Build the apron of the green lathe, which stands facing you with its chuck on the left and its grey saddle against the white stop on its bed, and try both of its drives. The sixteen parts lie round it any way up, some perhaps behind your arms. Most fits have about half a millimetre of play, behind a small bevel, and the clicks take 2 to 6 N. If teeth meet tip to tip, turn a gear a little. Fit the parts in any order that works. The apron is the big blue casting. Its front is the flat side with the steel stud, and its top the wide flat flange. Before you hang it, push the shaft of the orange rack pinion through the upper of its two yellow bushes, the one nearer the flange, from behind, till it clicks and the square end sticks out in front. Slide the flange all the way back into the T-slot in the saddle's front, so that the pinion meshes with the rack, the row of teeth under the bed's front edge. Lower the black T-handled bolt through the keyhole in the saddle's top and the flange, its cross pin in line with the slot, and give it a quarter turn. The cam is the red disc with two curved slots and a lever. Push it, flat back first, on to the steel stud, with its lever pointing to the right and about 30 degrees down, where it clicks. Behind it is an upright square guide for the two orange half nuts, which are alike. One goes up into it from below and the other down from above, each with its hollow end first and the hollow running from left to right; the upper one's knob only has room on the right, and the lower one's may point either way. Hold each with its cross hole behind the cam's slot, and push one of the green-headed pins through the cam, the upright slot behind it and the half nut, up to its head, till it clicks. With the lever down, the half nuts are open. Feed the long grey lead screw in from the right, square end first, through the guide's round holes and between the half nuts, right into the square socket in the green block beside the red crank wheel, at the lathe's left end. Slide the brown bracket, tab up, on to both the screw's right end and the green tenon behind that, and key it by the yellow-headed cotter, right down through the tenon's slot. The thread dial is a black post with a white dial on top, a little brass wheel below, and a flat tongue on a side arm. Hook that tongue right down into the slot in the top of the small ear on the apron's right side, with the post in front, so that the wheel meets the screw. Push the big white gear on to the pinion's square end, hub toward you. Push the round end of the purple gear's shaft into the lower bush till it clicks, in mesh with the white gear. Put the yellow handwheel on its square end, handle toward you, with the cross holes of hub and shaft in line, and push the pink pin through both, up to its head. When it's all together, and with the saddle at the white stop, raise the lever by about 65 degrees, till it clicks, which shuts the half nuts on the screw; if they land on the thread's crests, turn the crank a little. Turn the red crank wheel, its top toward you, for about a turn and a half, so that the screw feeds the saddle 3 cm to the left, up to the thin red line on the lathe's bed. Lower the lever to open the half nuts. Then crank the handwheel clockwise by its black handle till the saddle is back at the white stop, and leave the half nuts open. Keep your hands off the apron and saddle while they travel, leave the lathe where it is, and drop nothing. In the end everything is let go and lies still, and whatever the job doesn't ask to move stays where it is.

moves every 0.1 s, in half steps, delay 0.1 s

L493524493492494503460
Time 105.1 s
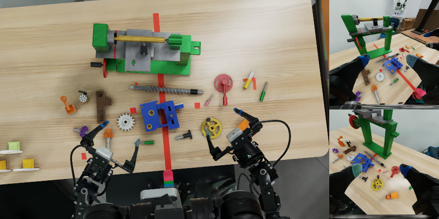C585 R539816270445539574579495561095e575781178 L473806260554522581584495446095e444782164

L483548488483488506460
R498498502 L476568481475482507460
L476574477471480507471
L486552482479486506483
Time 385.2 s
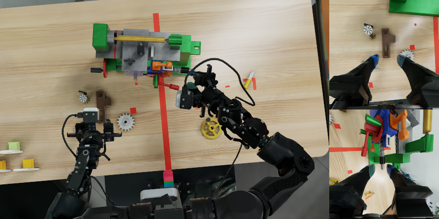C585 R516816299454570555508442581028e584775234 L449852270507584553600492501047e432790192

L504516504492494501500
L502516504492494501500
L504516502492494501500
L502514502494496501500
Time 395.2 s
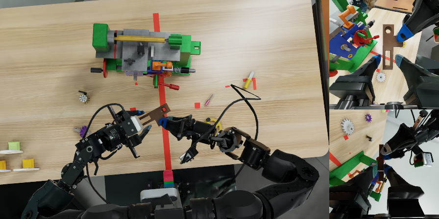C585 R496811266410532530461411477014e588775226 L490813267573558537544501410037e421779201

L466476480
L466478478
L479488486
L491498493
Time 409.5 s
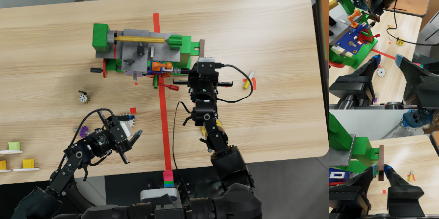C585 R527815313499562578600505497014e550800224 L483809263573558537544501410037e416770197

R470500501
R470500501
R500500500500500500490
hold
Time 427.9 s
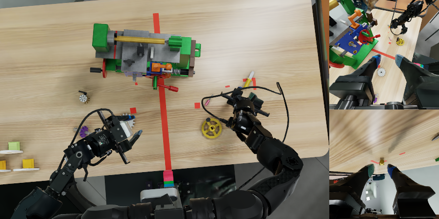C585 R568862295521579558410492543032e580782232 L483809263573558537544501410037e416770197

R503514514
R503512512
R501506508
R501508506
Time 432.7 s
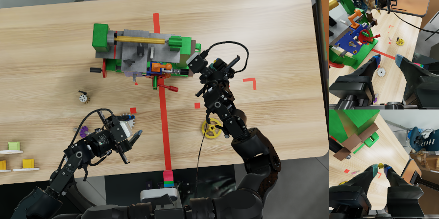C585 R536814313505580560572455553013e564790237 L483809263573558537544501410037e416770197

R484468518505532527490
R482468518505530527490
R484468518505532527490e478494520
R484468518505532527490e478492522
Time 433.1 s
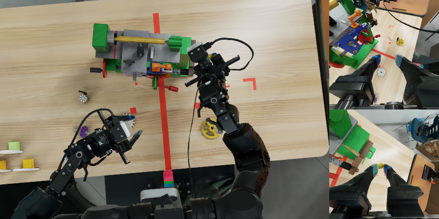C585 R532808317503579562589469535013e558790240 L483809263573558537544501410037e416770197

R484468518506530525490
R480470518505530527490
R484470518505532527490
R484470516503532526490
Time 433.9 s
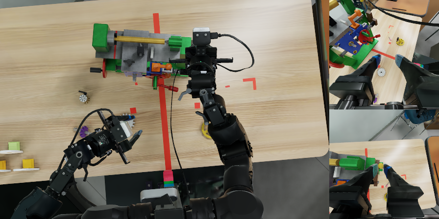C585 R525798323501575566600501497013e547788246 L483809263573558537544501410037e416770197

R499502506501508506490e504496504
R504510502
R510516501
R508516501
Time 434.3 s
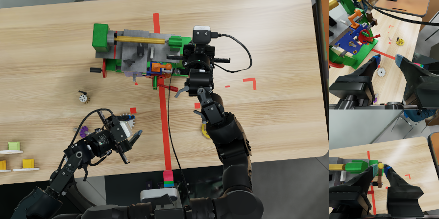C585 R523798324500574567600504495013e546788246 L483809263573558537544501410037e416770197

R508512501
R508506499
R508502501
R506502501
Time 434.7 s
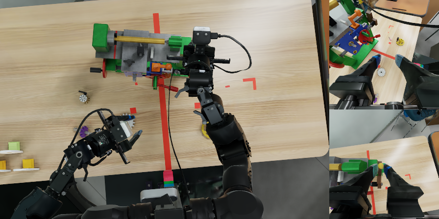C585 R524800324501575567600504494013e547788246 L483809263573558537544501410037e416770197

R506500501
R508500501
R506500501
R506500501
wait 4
R500506500504500498490
R500512498508500497490
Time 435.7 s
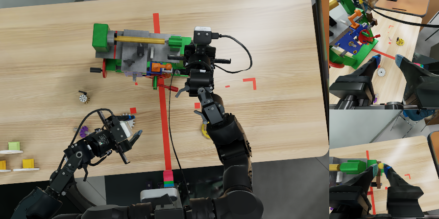C585 R524800324501574567600504494013e547789245 L483809263573558537544501410037e416770197

R502516496508502497490
R498512498
R498510500
R496508500
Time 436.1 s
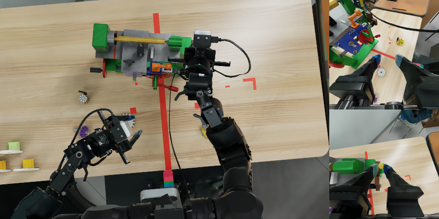C585 R525802324503571570600503493013e547790243 L483809263573558537544501410037e416770197

R494510497
R494512497
R496514500
R496514500
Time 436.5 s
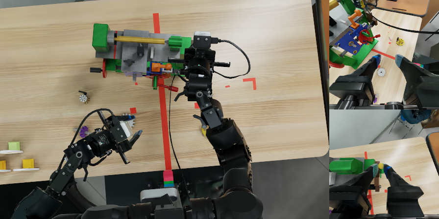C585 R525804324504571570600502492013e547791242 L483809263573558537544501410037e416770197

R496514500
R494518497
R494520495
R495520493494498501490
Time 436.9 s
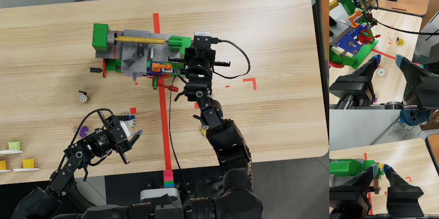C585 R525804325504569573600502492013e547791242 L483809263573558537544501410037e416770197

R495520491492498503490
R500500500500500500490
hold
hold
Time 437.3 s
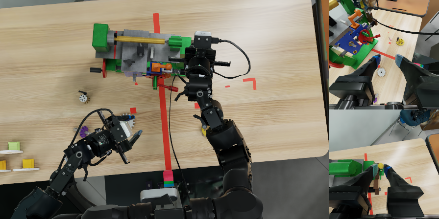C585 R525804325504569573600503492013e547791242 L483809263573558537544501410037e416770197

hold
R498490500
R498480500
R494484495496498502490
R489488493496498502490
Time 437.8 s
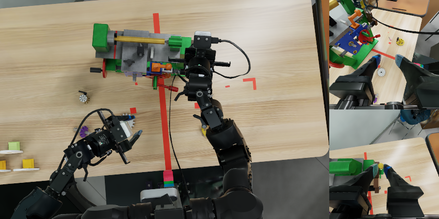C585 R525804324504571570600502492013e547791242 L483809263573558537544501410037e416770197

R490492495
R494492499
R496492502
R496492502
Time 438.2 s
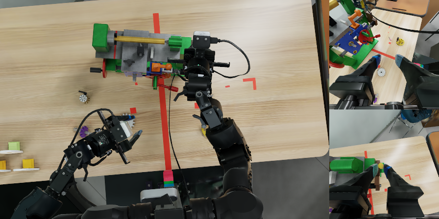C585 R525803323504572569600502493013e547791243 L483809263573558537544501410037e416770197

R496494502
R496494502
R496494502
R496496502
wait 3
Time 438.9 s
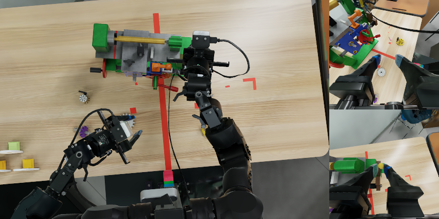C585 R524803323503572570600502493013e547790243 L483809263573558537544501410037e416770197

hold
R502502500498500502490
hold
R502506500
R502510500
R502512500
R502512500
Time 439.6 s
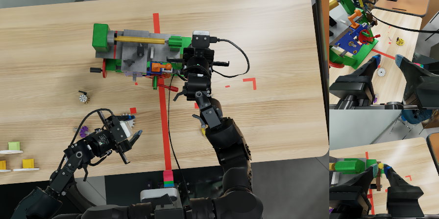C585 R524802324503571570600503493013e547790243 L483809263573558537544501410037e416770197

R500516498
R500518498
R500518498
R500518498
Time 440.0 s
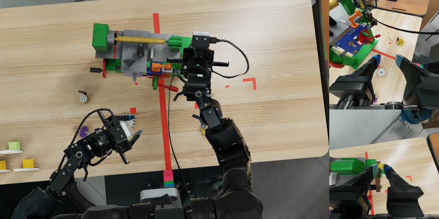C585 R524805324503571570600503493013e547791242 L483809263573558537544501410037e416770197

R500518498
R500522496
R500500500500500500490
R500500500
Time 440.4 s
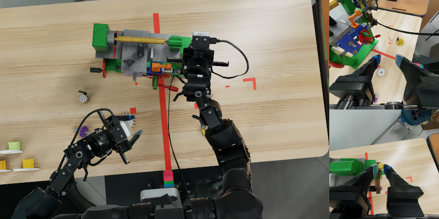C585 R524805324503570572600503493013e547791242 L483809263573558537544501410037e416770197

hold
hold
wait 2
R502500498506500501490
R504498496512500499490
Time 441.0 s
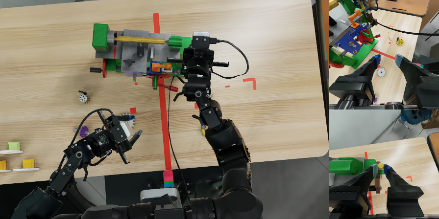C585 R524805324503569572600503493013e547792241 L483809263573558537544501410037e416770197

R503504494510500499490
R502510496504500500490
R502512498
R502516498
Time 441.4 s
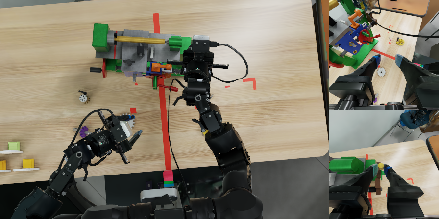C585 R524804324503566575600503493013e547793239 L483809263573558537544501410037e416770197

R502520498
R502526496e489508489
R503530494494500501490e489508489
R501528494
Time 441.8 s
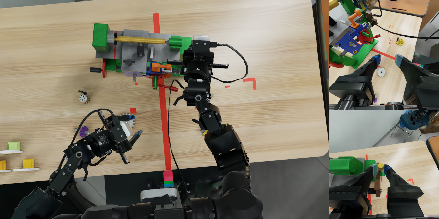C585 R524806324503565576600503493013e546794238 L483809263573558537544501410037e416770197

R500520496
R499520494496500500490
R499520492494500499490
R499520490492500501490
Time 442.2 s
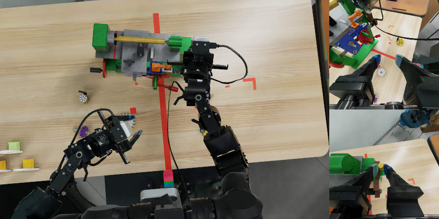C585 R524809324503565576600504493013e546794237 L483809263573558537544501410037e416770197

R499522488490500501490
R497522488490500501490
R497520488492500501490
R499520488492500501490
R499520488492500501490
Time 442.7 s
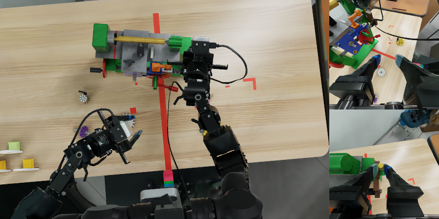C585 R524809324503566575600503493013e545794237 L483809263573558537544501410037e416770197

R499520488492500501490
R499520488492500501490
R499516490492500501490
R499512492494500501490
R499512494
R499512494
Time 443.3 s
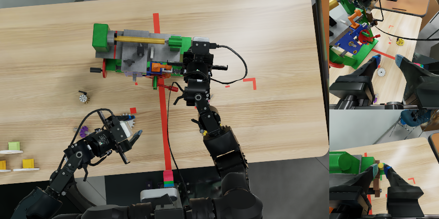C585 R524810324503566575600504493013e545795237 L483809263573558537544501410037e416770197

R501512494494500499514 L477518508500490500500
R499512494494500499507 L456538516500480500500
R499510494 L461538512500482502500
R490492481 L461538510500482500500
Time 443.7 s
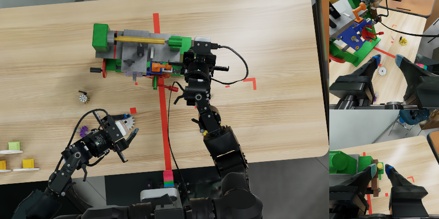C585 R526811323505568573599503490019e546795237 L478814265570558543552501415037e417770195

R489478467500494500500 L452542515500478498500
R491466467504496498500 L442552516498476500500
R507466469512490501500 L446550517498476498500
R524472466520484502500 L446550517500474498500
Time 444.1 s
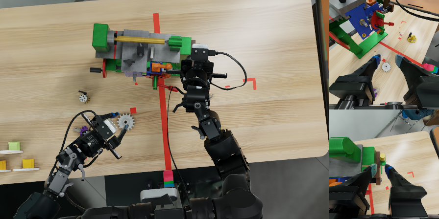C585 R523810316501571570600504494019e548796234 L471821268565556552562500422037e417771194

R534478465520482502500 L446550515500476500500
R534480467522482502500 L446552513498476498500
R535482469524480502500e541510430 L444552516498474498500
R535488469522482502500e539504430 L446552515498474500500
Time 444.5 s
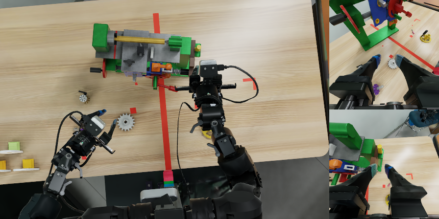C585 R527808307489564576599507509019e557799223 L460830272556555562575499434037e419775192

R535488469520482504500 L446550515500476500500
R536486467522480502500 L446552517500476498500
R535486469522482502500 L446550517500476498500
R534488467520482502500 L446548519500476498500
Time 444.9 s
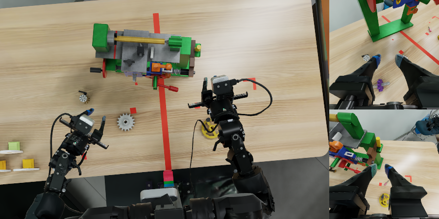C585 R533809299473555579596510525019e566797207 L448841275544554572586498449037e424782193

R534488467520480502500 L444550516500474498500
R534490467520480502500 L446548517500476498500
R538492460522478502500 L448548515498476498500
R541494456524474504500 L448546517500476498500
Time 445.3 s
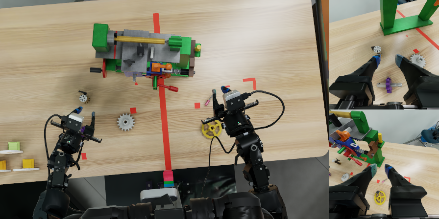C585 R538809291461546580591510539019e572792196 L439850278533554578593497463037e428787196

R533500469514484501500 L467532511500486500500
R529498475512486501500 L485514505
R523488474518482504500 L498500504
R529494475516484502500
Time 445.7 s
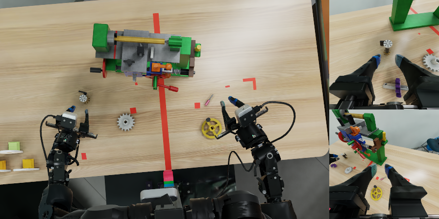C585 R544809283447536577584509554019e578785188 L433855280526554580596496471037e431790199

R520496482512488501500
R515492488512490501500e530468501
R511490489512492501500e536462506
R509496489508492499500
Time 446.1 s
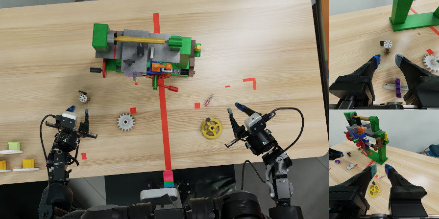C585 R548809279442531575581507559019e581780185 L433855280526554580596496471037e431790199

R505496488506490501500
R507492493508490501500
R509490495510492501500e529468513
R506490497510494501500e533464515
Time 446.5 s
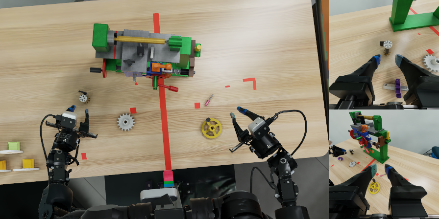C585 R549810276439529573578506563019e584776186 L433855280527554580596496471037e431790199

R498494496506494501500
R496492500
R496488504
R496488504
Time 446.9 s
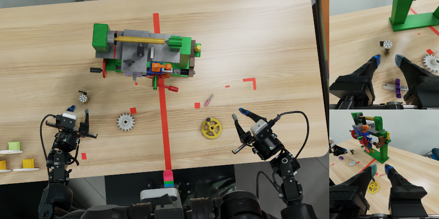C585 R550810275437529573577505564019e587773187 L433855280527554580596496471037e431790199

R495488506
R495486506
R498492504
R498494502
R498496502
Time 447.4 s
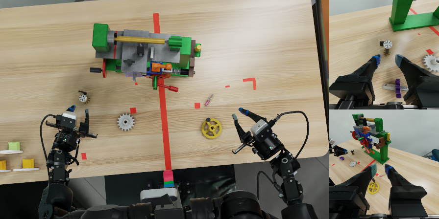C585 R550809275437527572576505565019e587772187 L433855280527554580596496471037e431790200

R498496502
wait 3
L505508515
L507514527498502498500
L509514531
L500508520
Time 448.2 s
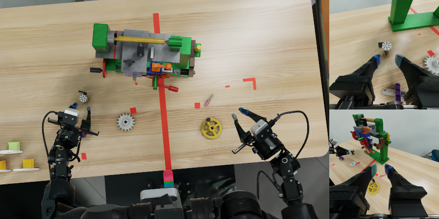C585 R550809276437527572576505565019e587772187 L435857283528554579595495470037e432791203

L501508512
L503510512
L505508515
L503506512
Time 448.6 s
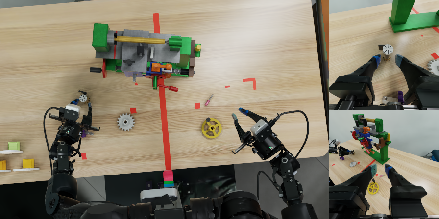C585 R550809276437527572576505565019e587772187 L436858286528554579595495470037e435793207

L501506510
L501508512
L503508512
L501504508500500500462
